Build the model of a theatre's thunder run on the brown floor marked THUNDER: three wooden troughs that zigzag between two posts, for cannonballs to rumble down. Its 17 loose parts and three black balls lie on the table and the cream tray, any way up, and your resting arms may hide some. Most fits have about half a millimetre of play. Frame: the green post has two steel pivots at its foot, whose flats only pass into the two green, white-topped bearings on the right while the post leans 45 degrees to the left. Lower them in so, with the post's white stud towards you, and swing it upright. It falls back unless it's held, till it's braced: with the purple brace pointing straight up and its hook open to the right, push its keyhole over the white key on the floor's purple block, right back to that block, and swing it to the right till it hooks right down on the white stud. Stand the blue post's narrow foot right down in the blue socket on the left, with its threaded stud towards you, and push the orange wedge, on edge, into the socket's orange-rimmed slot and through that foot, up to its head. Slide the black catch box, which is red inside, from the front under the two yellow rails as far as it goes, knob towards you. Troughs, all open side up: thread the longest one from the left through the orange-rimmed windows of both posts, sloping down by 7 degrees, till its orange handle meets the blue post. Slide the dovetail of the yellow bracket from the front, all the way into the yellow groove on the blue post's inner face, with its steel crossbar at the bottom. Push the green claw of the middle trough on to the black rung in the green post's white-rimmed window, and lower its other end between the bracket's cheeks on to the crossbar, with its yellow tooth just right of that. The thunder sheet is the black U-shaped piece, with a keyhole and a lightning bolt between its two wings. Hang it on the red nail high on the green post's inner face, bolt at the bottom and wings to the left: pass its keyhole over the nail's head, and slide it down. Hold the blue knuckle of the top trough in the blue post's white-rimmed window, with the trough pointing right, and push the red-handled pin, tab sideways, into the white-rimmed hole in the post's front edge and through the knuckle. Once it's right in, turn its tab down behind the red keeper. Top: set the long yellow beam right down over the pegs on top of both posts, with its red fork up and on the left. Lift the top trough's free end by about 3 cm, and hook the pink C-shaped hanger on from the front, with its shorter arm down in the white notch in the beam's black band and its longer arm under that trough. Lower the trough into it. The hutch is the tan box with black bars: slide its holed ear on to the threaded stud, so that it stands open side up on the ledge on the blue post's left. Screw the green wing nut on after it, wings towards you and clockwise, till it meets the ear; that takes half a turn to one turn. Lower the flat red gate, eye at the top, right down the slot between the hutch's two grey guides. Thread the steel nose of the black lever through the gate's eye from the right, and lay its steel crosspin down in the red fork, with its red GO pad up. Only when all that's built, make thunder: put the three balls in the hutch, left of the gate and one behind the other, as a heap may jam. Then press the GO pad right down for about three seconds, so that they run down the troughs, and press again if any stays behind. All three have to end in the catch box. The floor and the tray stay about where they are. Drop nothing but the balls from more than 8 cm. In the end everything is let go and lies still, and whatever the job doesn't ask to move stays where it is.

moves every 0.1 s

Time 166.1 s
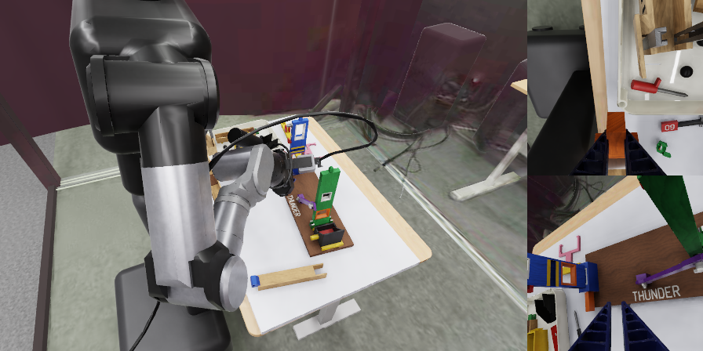C546 R523663407552567554513556418012e474612304 L442677460504599487593501537016e401566507

R490506533511503503500 L507493538502502500490
R491505533511503502500 L509493538502502500490
R490507531511503502500 L511494539503502500490
R491509531512503503500e477509519 L512495537502502500490
